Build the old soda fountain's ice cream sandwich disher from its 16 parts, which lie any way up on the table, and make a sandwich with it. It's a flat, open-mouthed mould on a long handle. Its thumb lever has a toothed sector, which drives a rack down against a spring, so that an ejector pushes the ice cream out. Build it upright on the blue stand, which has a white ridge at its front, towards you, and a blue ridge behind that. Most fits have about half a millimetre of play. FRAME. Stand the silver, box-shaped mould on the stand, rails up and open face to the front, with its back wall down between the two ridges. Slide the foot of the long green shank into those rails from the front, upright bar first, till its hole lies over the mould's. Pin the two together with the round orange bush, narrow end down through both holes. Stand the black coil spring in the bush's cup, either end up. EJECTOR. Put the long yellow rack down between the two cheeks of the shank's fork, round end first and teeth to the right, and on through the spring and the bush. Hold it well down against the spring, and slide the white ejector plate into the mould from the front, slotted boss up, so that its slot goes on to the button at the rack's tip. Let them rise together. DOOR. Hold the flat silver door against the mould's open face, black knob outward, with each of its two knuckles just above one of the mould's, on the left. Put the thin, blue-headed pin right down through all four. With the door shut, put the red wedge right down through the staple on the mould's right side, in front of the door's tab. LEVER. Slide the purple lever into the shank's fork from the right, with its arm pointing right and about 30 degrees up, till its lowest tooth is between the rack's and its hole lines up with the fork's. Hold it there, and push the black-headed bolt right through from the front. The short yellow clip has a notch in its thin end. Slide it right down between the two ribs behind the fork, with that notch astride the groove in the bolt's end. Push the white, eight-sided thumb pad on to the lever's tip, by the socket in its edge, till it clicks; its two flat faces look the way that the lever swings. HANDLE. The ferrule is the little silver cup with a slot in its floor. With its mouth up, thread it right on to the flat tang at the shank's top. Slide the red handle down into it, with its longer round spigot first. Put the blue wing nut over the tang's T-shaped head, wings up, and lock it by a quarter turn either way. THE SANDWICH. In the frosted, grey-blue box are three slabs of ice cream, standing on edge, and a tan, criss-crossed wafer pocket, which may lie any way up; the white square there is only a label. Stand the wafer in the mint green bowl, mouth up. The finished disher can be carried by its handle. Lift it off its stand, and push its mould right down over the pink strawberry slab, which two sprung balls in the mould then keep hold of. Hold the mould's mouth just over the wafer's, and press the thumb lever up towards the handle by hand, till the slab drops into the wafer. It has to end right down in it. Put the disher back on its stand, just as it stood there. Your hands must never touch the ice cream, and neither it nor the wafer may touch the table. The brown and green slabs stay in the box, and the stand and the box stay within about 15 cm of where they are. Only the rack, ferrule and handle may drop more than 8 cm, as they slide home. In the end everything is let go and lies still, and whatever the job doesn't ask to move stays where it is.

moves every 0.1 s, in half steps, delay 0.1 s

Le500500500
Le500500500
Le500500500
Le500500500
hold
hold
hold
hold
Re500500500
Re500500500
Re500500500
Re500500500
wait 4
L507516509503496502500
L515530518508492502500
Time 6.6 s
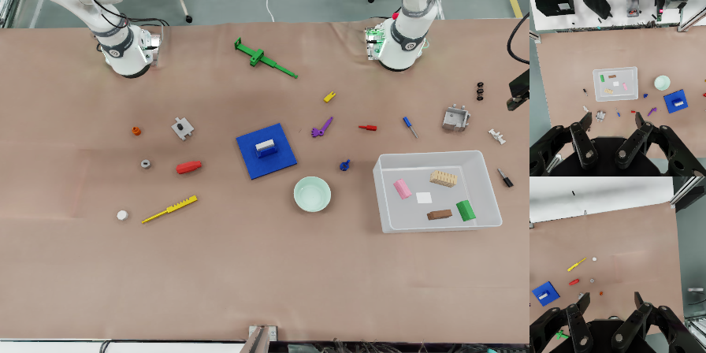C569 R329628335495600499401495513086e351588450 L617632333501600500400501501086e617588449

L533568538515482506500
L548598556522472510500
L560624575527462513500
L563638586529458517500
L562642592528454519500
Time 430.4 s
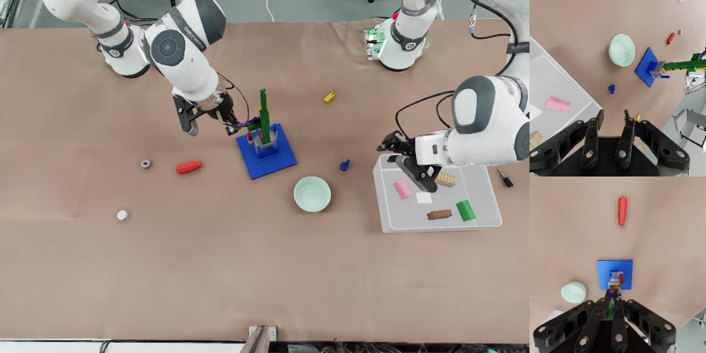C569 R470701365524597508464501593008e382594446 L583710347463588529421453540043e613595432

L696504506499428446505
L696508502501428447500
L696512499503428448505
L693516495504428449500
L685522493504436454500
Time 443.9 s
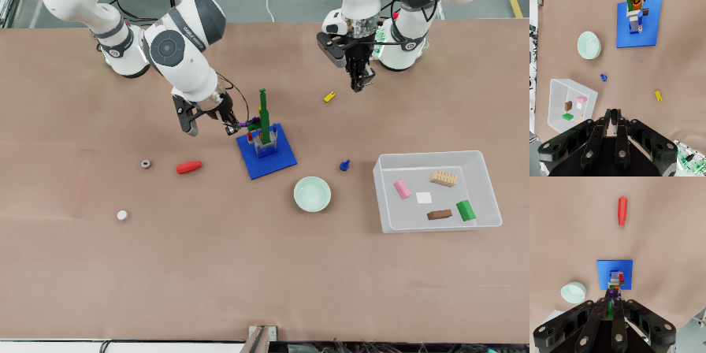C569 R470701365524597508464501593008e381594446 L551697394514595471475531592014e625587484

L294506499484600488490
L289510492483598490490
L287514488484596491490
L293518485486590492490
L300520482485586494490
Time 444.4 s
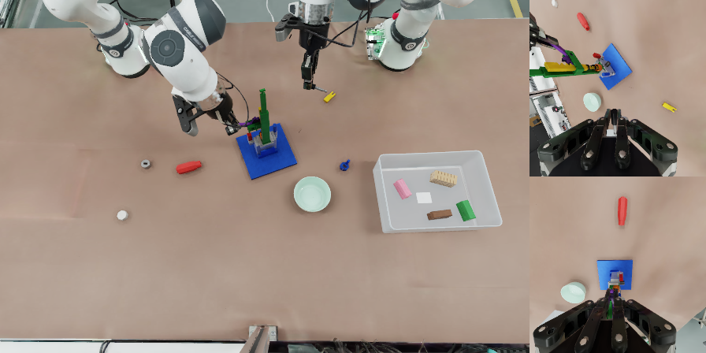C569 R470701365524597508464501593008e381594446 L516700397493590456538543582014e614586473

L320518478485574494490
L335518477486566496490
L356514476488554497490
L371510475489548498490
L385506474489540498490
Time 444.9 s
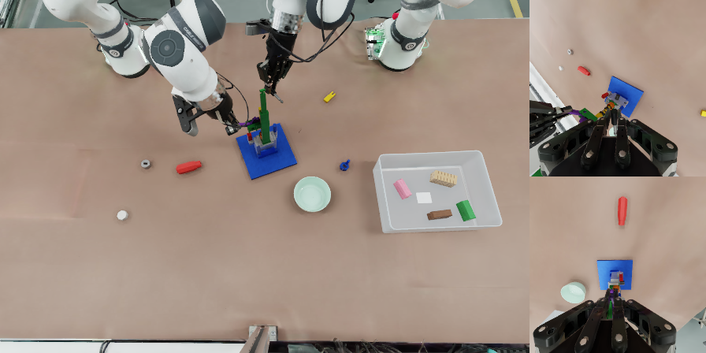C569 R470701365524597508464501593008e381594446 L490705396475587457570547554015e600588460

L392504474488536500490
L402504470488532500490
L407504469490530501490
L425504463493522500490
L440502456493516500490
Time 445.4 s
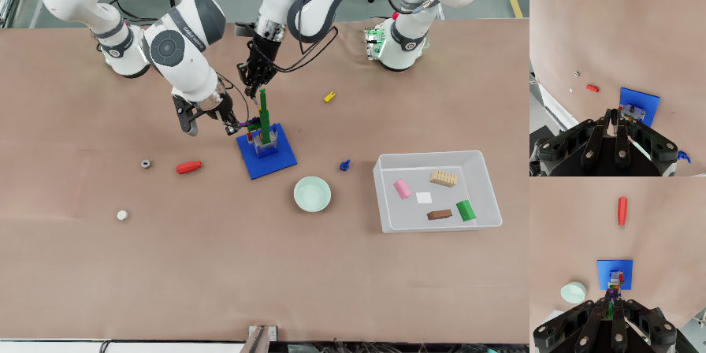C569 R470701365524597508464501593008e381594446 L477707396466585460580549534015e592591453

L458498452495508501490
L470494452495504501490
L479490457
L481488461
L480488467
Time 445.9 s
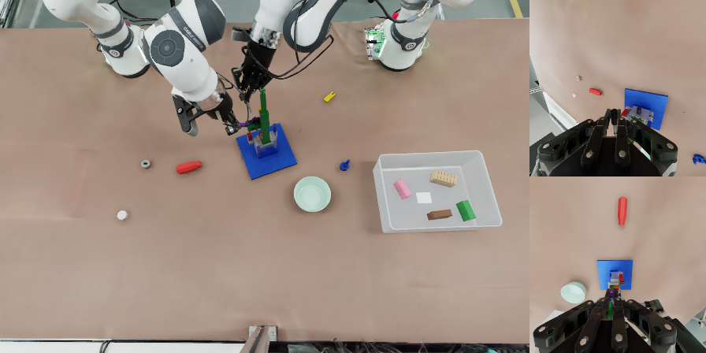C569 R470701365524597508464501593008e381594446 L474708392464585461582549530015e589593450

L481490470
L480490472
L480490472
L480490472
L480490472
L480490472
L482492475
L487498483
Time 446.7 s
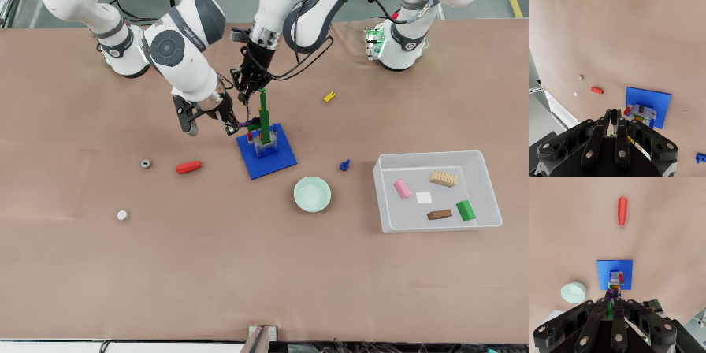C569 R470701365524597508464501593008e381594446 L473707390463584460582550529015e589593449

L493502491
L497502498
hold
hold
hold
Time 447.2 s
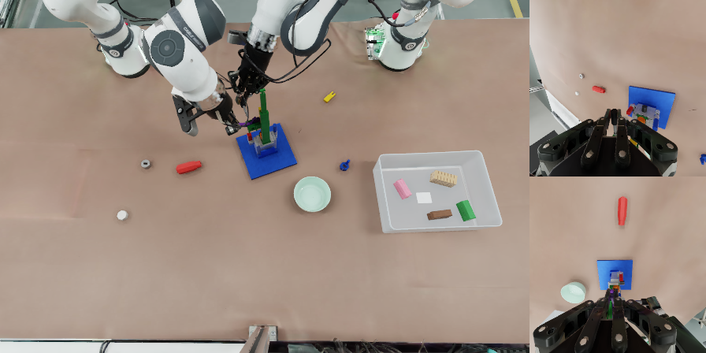C569 R470701365524597508464501593008e381594446 L472707388463584459581550529015e588594448

hold
L503500499
L501500498
L502500497
L503500495
L503502490
L503502490
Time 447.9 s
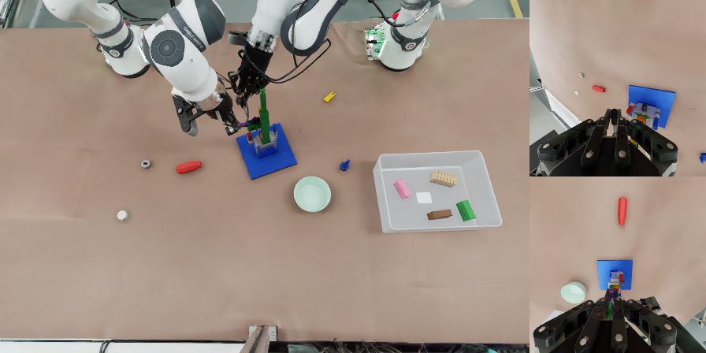C569 R470701365524597508464501593008e381594446 L472707388464584459581550529015e588594448

L503502490
L502502492
L501502494
L500502496
L500502496
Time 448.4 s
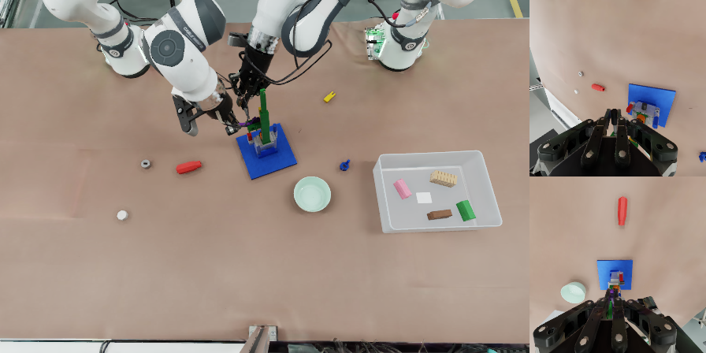C569 R470701365524597508464501593008e381594446 L473707386464584459581550530015e588594448

hold
hold
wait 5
L500498500
L501498498
L502500497
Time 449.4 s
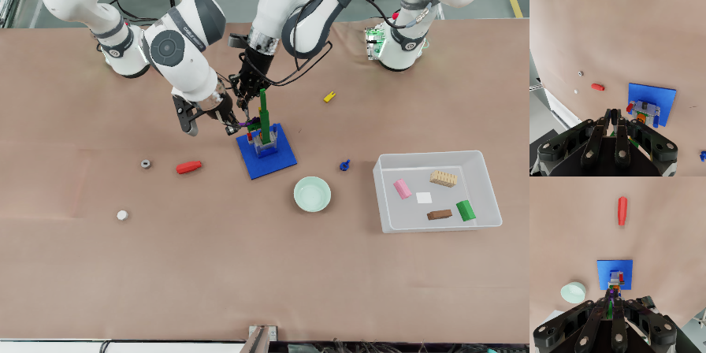C569 R470701365524597508464501593008e381594446 L473707386464584459582550529015e588594447

L502500497
L502500497
L501500498503498499490
hold
hold
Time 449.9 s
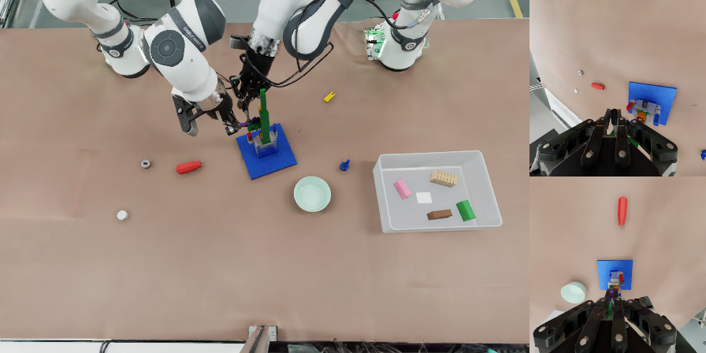C569 R470701365524597508464501593008e381594446 L473707384464583458582550529015e588594447

L500502504
L499502506
L499502506
L499502506
L499502506
L500502504
L500502504
L500500504
L500500504
L500500504
L500502504
L501502505
L501502505
L501502505
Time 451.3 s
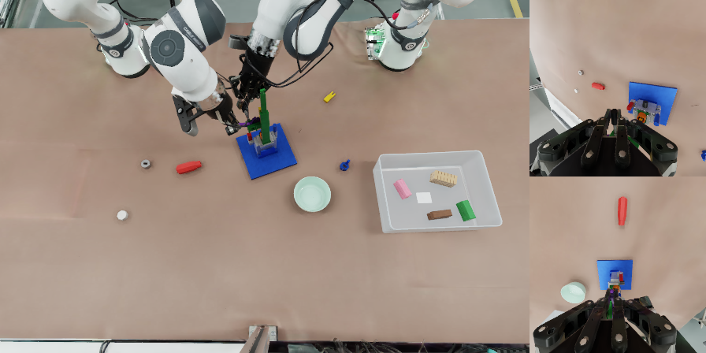C569 R470701365524597508464501593008e381594446 L473707384464584459582550530015e588594447

L502502504
L502502504
L503502502
L504502500
L504502500
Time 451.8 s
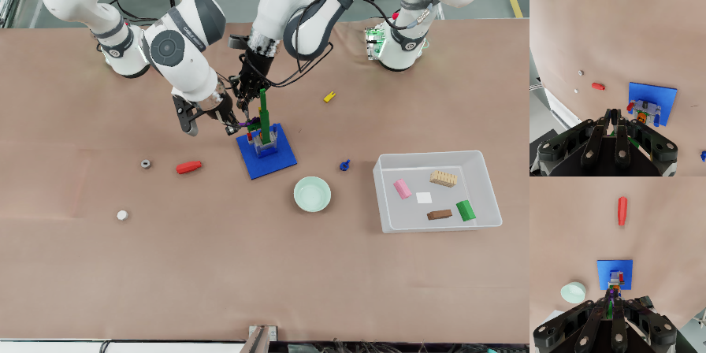C569 R470701365524597508464501593008e381594446 L473707385464584459581550530015e588594447

L504502500
hold
hold
hold
hold
L503500499
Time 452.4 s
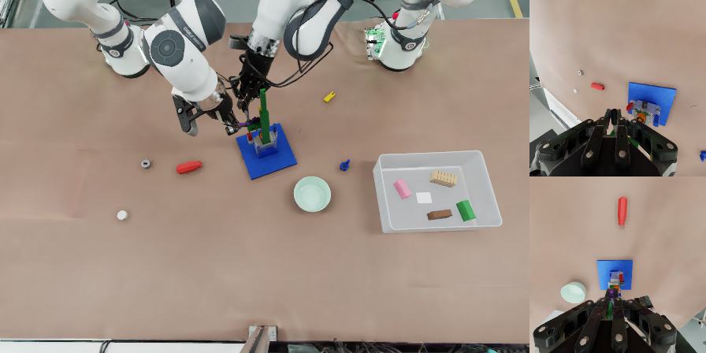C569 R470701365524597508464501593008e381594446 L473707385464584459581549531015e588594447

L502500497
L502500497
L502500497
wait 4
L501500498
L502500497
L501500494
L502498492
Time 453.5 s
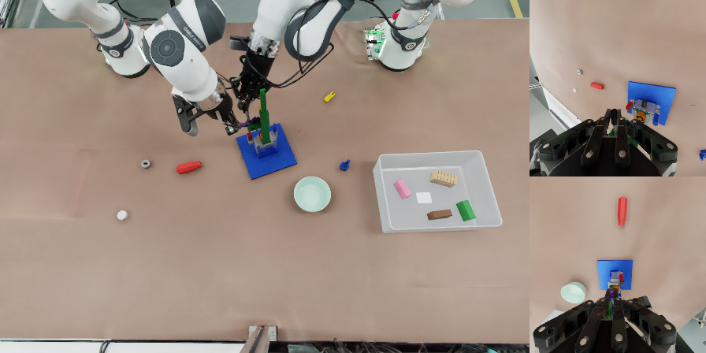C569 R470701365525597508464501593008e381594446 L474707384465584459582549531015e588594447

L503498490
L503498488
L503498488
L503498488501500503490
L501500491
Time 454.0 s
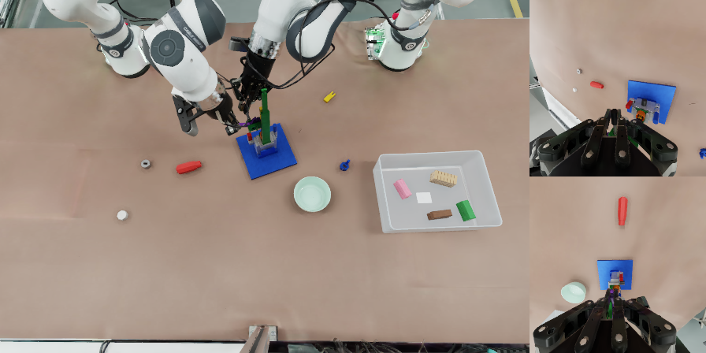C569 R470701365525597508464501593008e381594446 L474707382465584459582549531015e588594446

L500500493
L500500496
hold
hold
hold
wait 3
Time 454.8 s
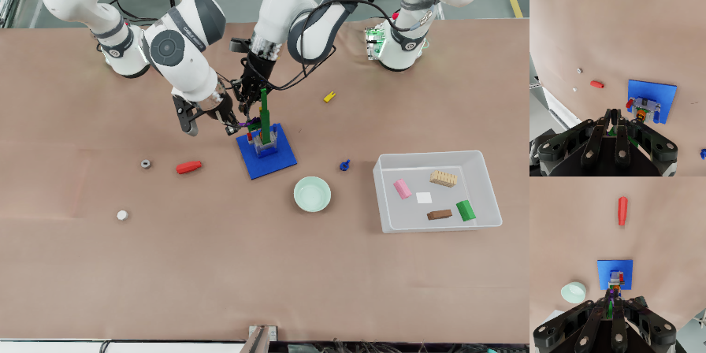C569 R470701365525597508464501593008e381594446 L474707382464584460581549531015e588594446

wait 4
L500500500
L502500497
L503500490
L505500487
L506500482
